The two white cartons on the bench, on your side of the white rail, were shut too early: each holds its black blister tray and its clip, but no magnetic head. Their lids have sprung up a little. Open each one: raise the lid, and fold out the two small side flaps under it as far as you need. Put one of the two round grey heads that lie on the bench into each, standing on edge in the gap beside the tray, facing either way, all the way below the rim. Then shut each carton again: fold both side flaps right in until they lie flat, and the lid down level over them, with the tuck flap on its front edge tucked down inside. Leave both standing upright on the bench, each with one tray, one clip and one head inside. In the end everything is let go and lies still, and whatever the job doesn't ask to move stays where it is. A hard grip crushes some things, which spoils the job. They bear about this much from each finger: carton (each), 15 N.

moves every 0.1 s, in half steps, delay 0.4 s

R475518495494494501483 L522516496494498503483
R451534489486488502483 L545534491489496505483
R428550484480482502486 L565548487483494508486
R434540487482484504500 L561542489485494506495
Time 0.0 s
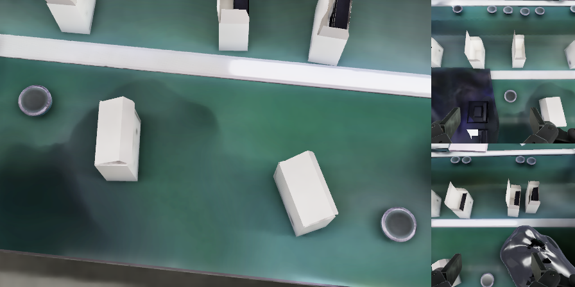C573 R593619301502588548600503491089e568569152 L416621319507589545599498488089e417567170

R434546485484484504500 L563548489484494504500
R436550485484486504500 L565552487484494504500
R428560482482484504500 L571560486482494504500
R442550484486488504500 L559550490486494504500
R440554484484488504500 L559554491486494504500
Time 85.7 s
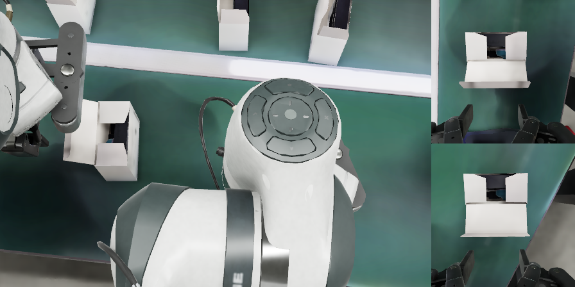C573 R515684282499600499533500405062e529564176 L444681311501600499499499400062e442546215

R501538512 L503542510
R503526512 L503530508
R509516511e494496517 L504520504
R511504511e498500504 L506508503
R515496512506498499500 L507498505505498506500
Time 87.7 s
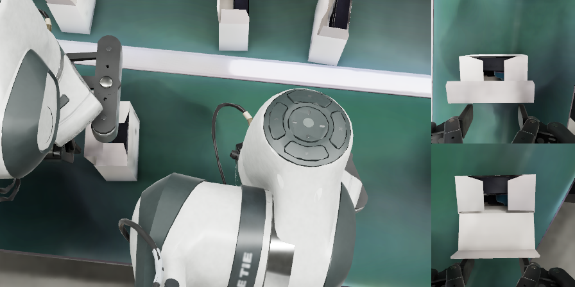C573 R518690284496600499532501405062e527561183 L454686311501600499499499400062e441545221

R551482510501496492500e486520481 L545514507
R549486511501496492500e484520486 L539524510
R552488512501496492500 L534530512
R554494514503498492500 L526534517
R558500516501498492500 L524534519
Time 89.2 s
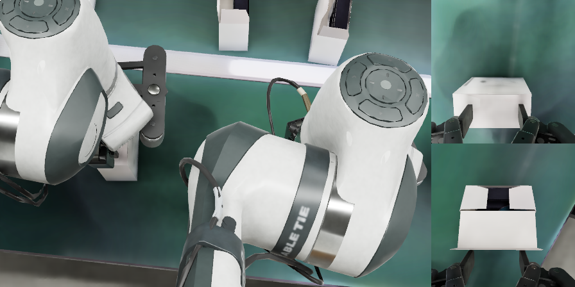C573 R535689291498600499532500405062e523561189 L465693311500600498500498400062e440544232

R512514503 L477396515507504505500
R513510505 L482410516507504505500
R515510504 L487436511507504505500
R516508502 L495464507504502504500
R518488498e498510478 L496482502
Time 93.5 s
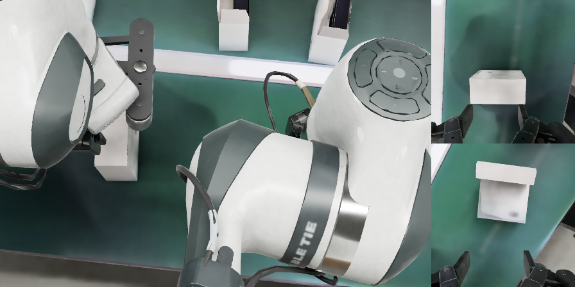C573 R536678290502600501546500411072e523567178 L463678312500600500500500400062e444547214

R536506530508444495500
R536506530508444495500
R537506528508444495500
R537506528510444495500e517474528
R535506528510444495500e521472528
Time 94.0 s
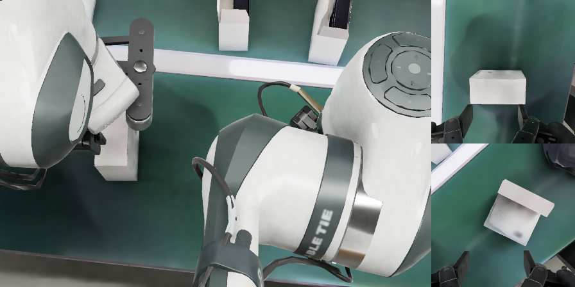C573 R542677295504600506575501434073e525563182 L463678312500600500500500400062e444547214

R535506528511444495500
R535506528512444497500
R533508527512446499500
R531508525512446501500
R527510523514446500500
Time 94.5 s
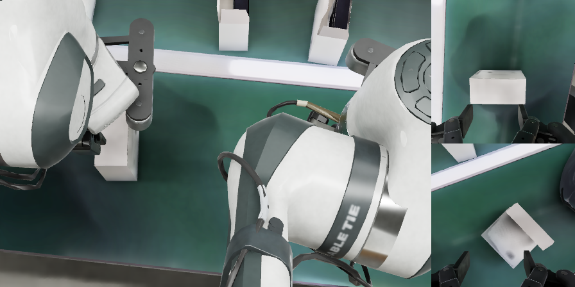C573 R549677299505599513593500463073e528559185 L463678312500600500500500400062e444547214

R525512523514446502500
R524512521514446502500
R524512521515446504500
R526514521515446504500
R526514521515446504500
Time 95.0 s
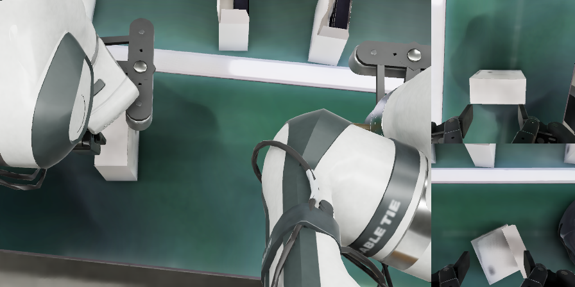C573 R556677303501598521600499497073e534554190 L463678312500600500500500400062e444547214

R526516521515446504500e563464564
R524516521515446506500
R524516521515448506500
R525514525517448506500
R523514528517448506500
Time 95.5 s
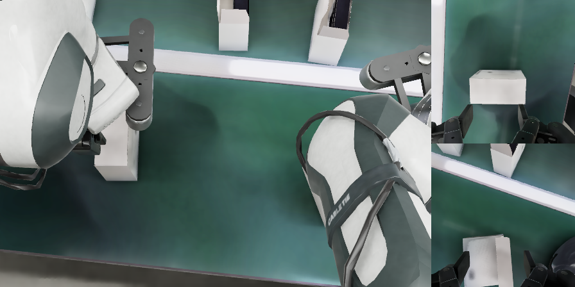C573 R560679306490596527595501531073e544547198 L463678312500600500500500400062e444547214

R521516528515448508500
R517518528513448509500
R513518527513448513500
R513518527512448515500
R515518525512448515500
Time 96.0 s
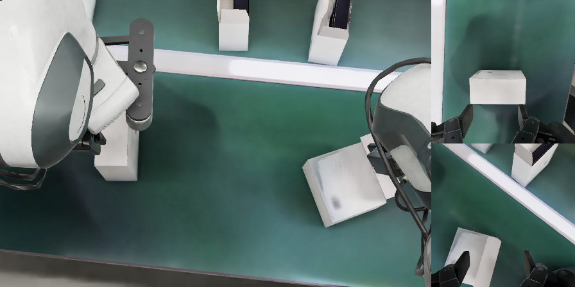C573 R566681307477593529579501561073e554543207 L463678312500600500500500400062e444547214

R517520524510448515500
R517524522510448515500
R514526521508448515500
R514530519508448517500
R512530519506446517500
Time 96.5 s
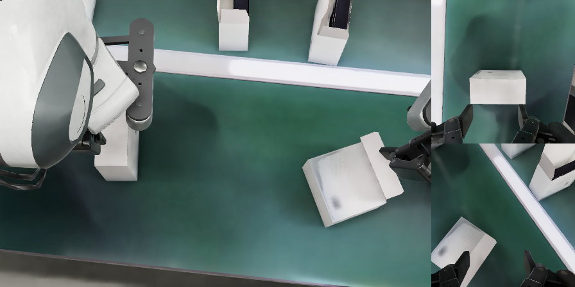C573 R568684309462589525555501583073e563541217 L463678312500600500500500400062e444547214

R510532517506446517500
R508534517504446518500
R504536518504448520500
R502538516502448520500
R500538514502450520500
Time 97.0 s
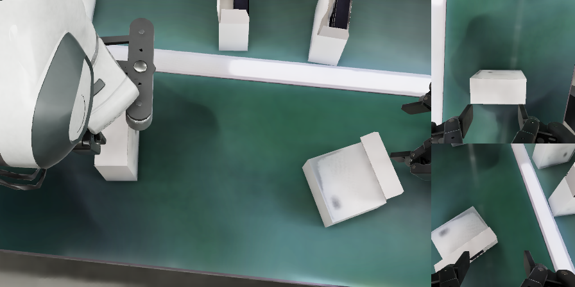C573 R569688310448585512524501597073e573542230 L463678312500600500500500400062e444547214

R500538514500454518500
R500532514500462516500
R500528514500468514500
R499524512502472514500
R499520510502474514500
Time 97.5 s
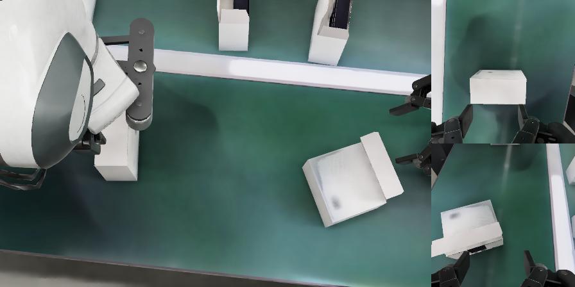C573 R569694309439579494492502600073e584547242 L463678312500600500500500400062e444547214

R497520508501474512500
R499516508501480510500
R501512510501486508500
R501506510501492506500
R501502508501496506500
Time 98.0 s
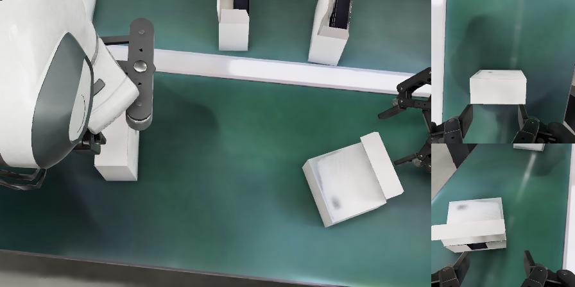C573 R568698310437575482474502597073e591552250 L463678312500600500500500400062e444547214

R501500508
R503498506
R503500506
R502500504
hold
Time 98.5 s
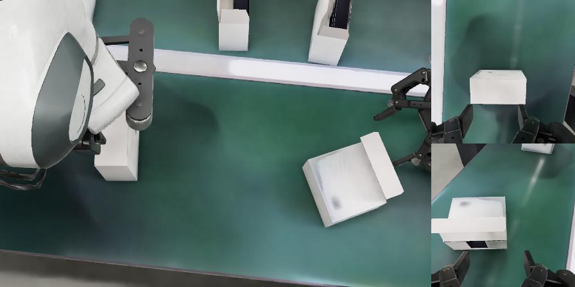C573 R568699310436574478470502595073e593554254 L463678312500600500500500400062e444547214

hold
hold
hold
hold
hold
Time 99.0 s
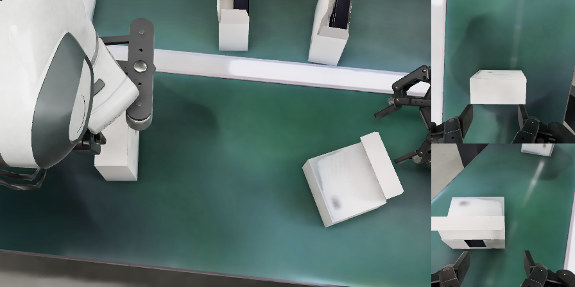C573 R568699311435573478469501595073e594555254 L463678312500600500500500400062e444547214

R492510501
R484522502500498498500
R474534499
R467544496
R468546498
R469546495
R473538495e515514510
R477532494504504496500e517510504
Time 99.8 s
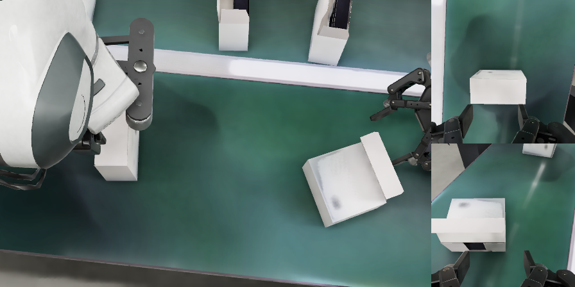C573 R566701310434572477468501595073e595556255 L463678312500600500500500400062e444547214

R483524492504504496500
R491518489504504496500
R495512489502504496500
R495506490501502494500
R495500492501502494500
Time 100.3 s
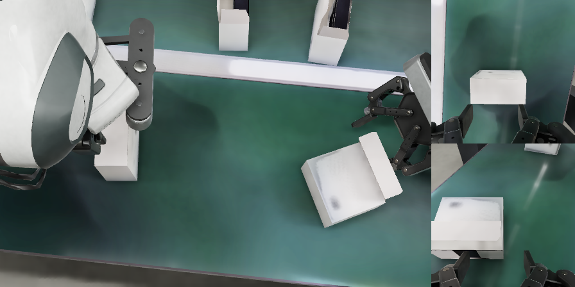C573 R561707309434572477467501594073e597559259 L463678312500600500500500400062e444547214

R495496492503502494500e504490481
R493492491503504494500e504486477
R495490489501504494500
R497488488499504492500
R497486488499504490500
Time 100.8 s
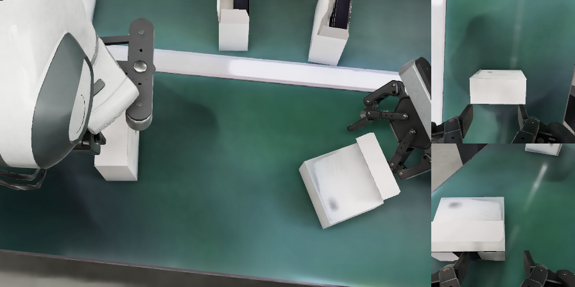C573 R559707308434571476467500594073e598559258 L463678312500600500500500400062e444547214

R493482487499504490500
R490478485499504490500
R490476483499504490500
R488474483499504492500e478470466
R486472483499506492500e478470464
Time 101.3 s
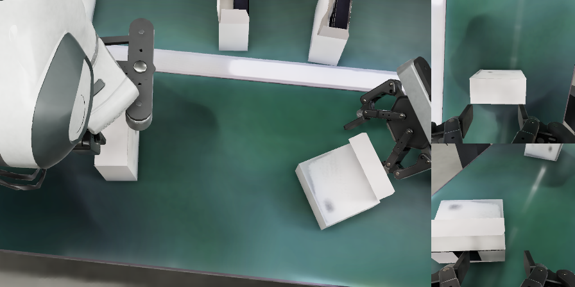C573 R557705308433571477467499594073e599558256 L463678312500600500500500400062e444547214

R484474484499506492500
R486476481499506492500
R484478482499506492500
R482480484499506492500
R480480484499508492500
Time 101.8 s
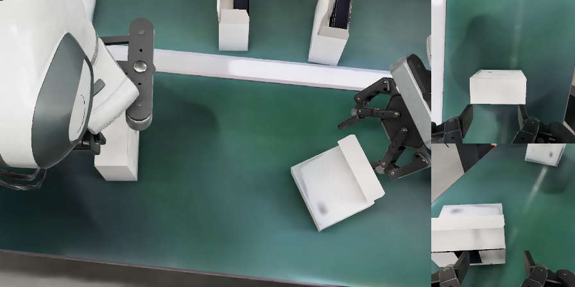C573 R554702307434571477466499594073e598556254 L463678312500600500500500400062e444547214

R478480484499508492500
R478482484499508492500
R484486486499506492500e475478475
R487488487499506492500e477480476
R489490487499508494500
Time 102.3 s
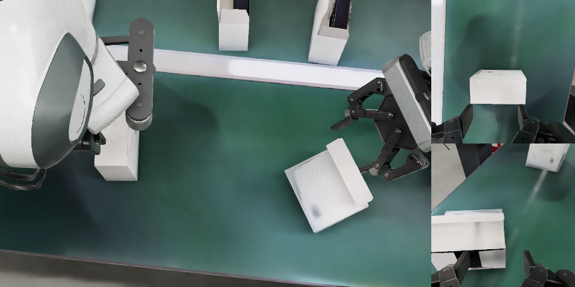C573 R551699306434571476465499594073e596554252 L463678312500600500500500400062e444547214

R493494489499508492500
R491496489499508492500
R487496491499508492500
R491496493501508492500
R495498492501508492500
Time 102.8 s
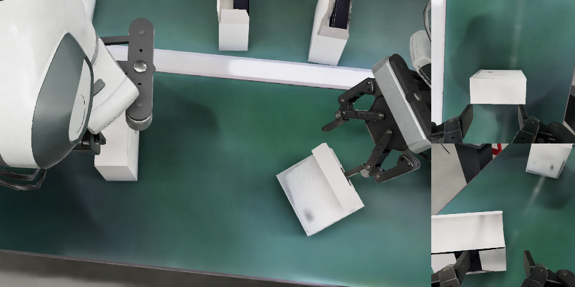C573 R547697305434571476465499594073e594553250 L463678312500600500500500400062e444547214

R501498494501508490500
R504500496501508490500
R504500496501508490500
R504500496501508492500
R504500496501506492500
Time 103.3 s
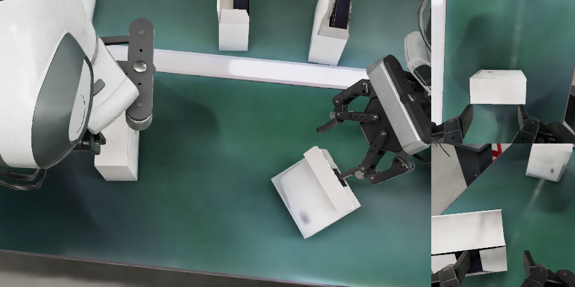C573 R545696304433570476465500594073e593552250 L463678312500600500500500400062e444547214

R504500496501504494500
hold
hold
hold
R496502502
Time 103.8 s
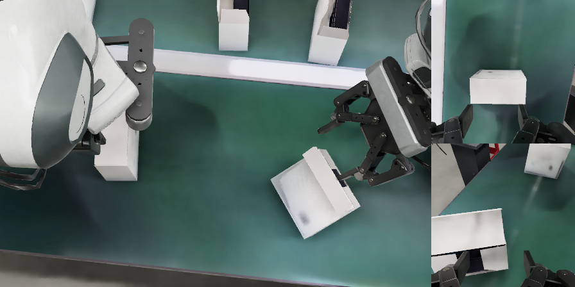C573 R546696303435573478468500595073e592551248 L463678312500600500500500400062e444547214

R496502504
R496502504
R494502503
R494502503498498502500
R492502501
R490502501498496502500
R490502501500494502500
R488500499500494502500
R488500499500492502500
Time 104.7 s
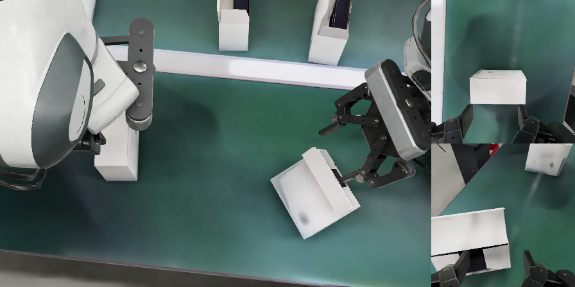C573 R546696303436574478468500595073e590550247 L463678312500600500500500400062e444547214

R488498499500492502500
R488498499500492502500
R488498499498490502500
R490498497498490502500e515506504
R490496497498490502500
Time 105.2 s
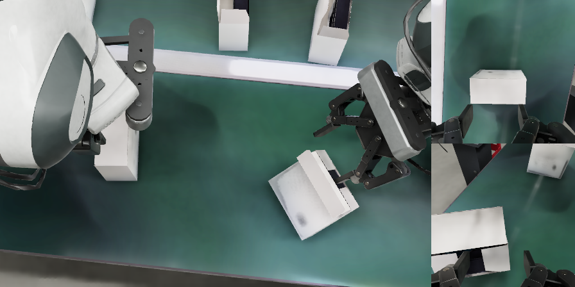C573 R544696302437574477466500594073e589550248 L463678312500600500500500400062e444547214

R492496497498492502500
R494496499498492502500
R496498498498492502500
R496498498498494502500
R496498498
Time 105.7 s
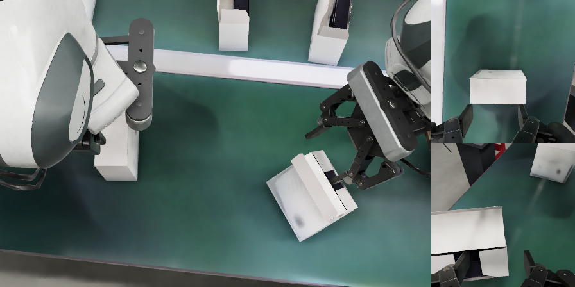C573 R541696301438574475462500593073e588550248 L463678312500600500500500400062e444547214

R498498498
hold
Re523508504
Re523508504
hold
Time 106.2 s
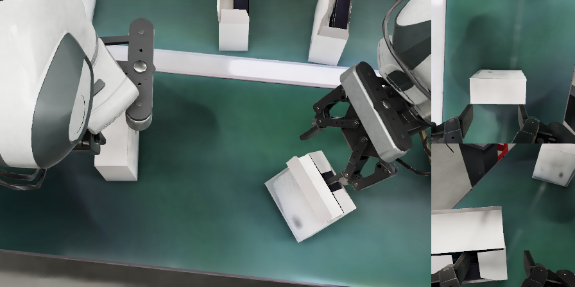C573 R539695301438574473461500592073e588550248 L463678312500600500500500400062e444547214

R504502500
hold
hold
R498498504
hold
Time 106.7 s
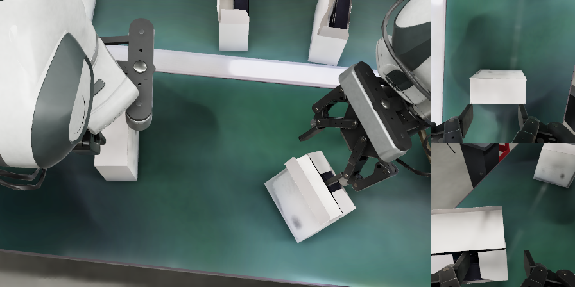C573 R539695301438574473460500592073e589550248 L463678312500600500500500400062e444547214

hold
hold
hold
hold
R498500496500498498500
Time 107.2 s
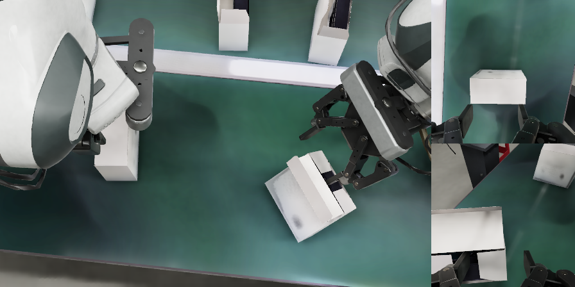C573 R539696301437573472460500591073e591551249 L463678312500600500500500400062e444547214

R496502496500496498500
R491502495500494500500
R489504493500494500500
R485504494498492502500
R483506494498492502500
R483506494498492502500
R483504494498494502500
R485504496498494502500
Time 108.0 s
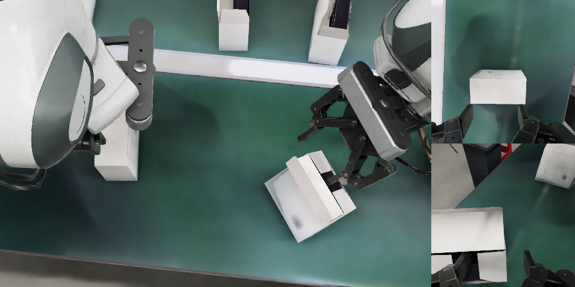C573 R539696301439573471457500590073e591551249 L463678312500600500500500400062e444547214

R487504495
R490502497
R492502499e511506507
R494502501e509506505
R496502500
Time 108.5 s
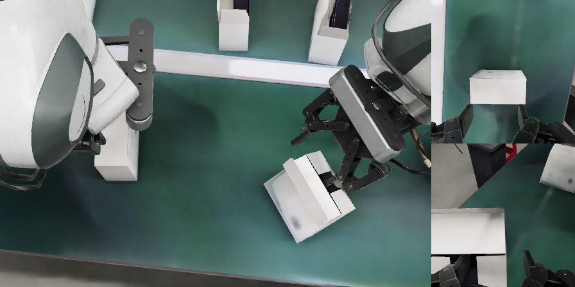C573 R537696299439573468454500589073e592552250 L463678312500600500500500400062e444547214

hold
hold
hold
hold
hold
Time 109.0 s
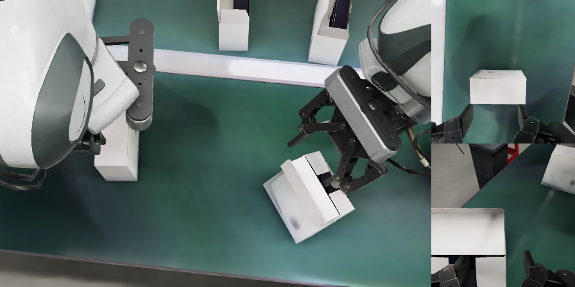C573 R536697299439572467453501588073e593553251 L463678312500600500500500400062e444547214

hold
hold
hold
R498500500502500498500
R498498498503500494500
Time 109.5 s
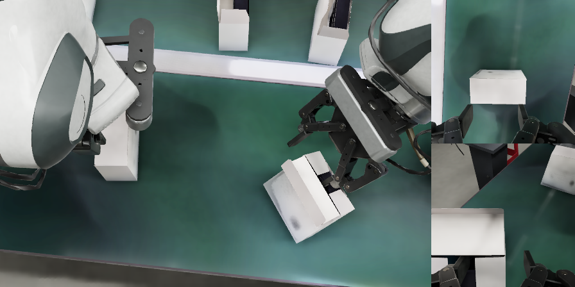C573 R535697299439572467453501588073e593553251 L463678312500600500500500400062e444547214

R494498499505502489500
R492498497506502485500
R493496491508502483500
R496496486510500479500
R498494482512500477500
R498494482513502472500
R498496480515502470500
R498496480515502468500
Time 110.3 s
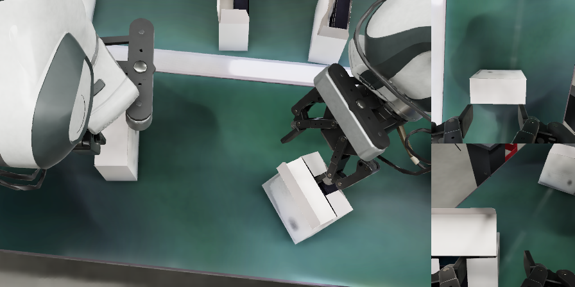C573 R533697300442575469453500588073e591552250 L463678312500600500500500400062e444547214

R500498480514502466500
R502498480514502466500
R504498481516502466500
R504498483517502468500
R504498485517502468500
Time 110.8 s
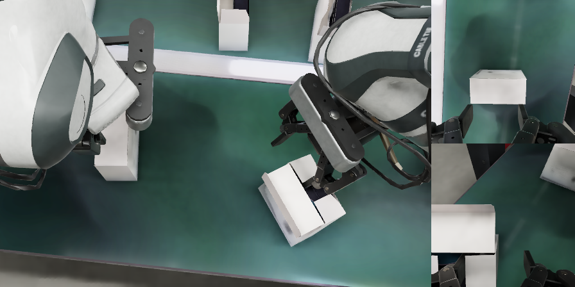C573 R529696299452584475453500588073e580547244 L463678312500600500500500400062e444547214

R504500485517504468500
R505500487517504468500
R505500487519504468500
R507500487517502470500
R509502489517502470500
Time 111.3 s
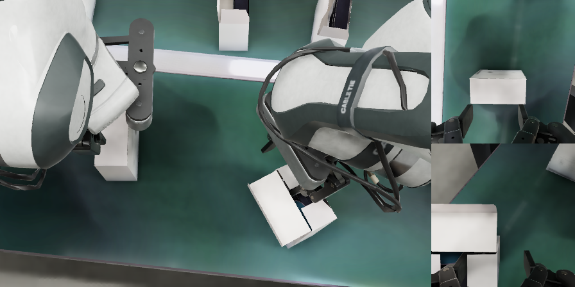C573 R526696297466592481452500588073e569544237 L463678312500600500500500400062e444547214

R511502491515502470500
R513502493515502472500
R513502495515500474500
R514502496514500476500
R514504496514502478500
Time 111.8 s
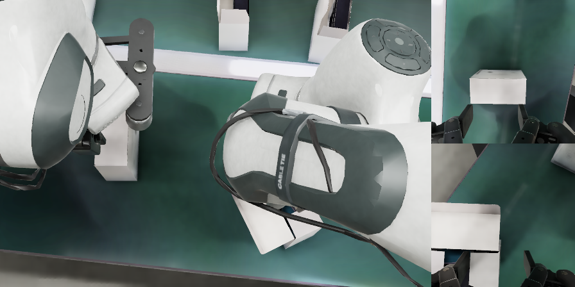C573 R523697295480597489453500588073e561543231 L463678312500600500500500400062e444547214

R514504498512502479500
R516504498510502481500
R518502498510502483500
R520502500508502485500
R520502502509502487500
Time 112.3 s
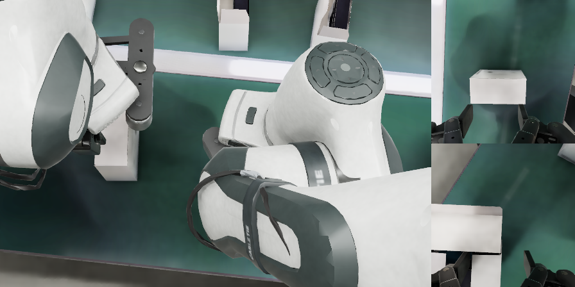C573 R521697293491599495453500588073e557543227 L463678312500600500500500400062e444547214

R521502504509502489500
R521500506507502491500
R521500506507502491500
R521500506505502493500
R519500506505502493500
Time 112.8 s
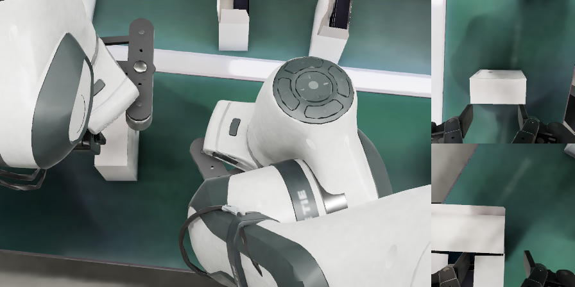C573 R521698292496600497453501588073e554543225 L463678312500600500500500400062e444547214

R517500504505500493500
R510500503
R506500501
hold
hold
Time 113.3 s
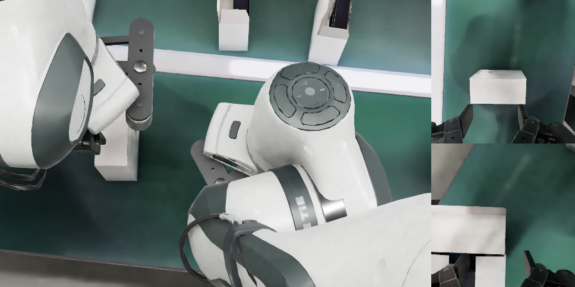C573 R523698293499600499454500589073e553543224 L463678312500600500500500400062e444547214

hold
R496500500
R496500500
R496500500
R496500500
